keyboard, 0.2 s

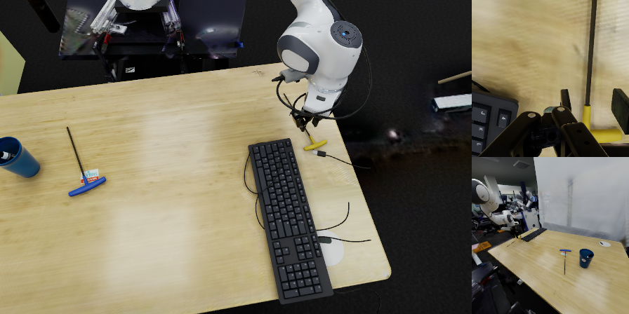R 225 776 505, 0 100 1, 93 0 38, 42. Camera 820, 0 89 45, 100 -1 0

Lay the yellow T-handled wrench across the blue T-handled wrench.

> d2 f7 s1 x16
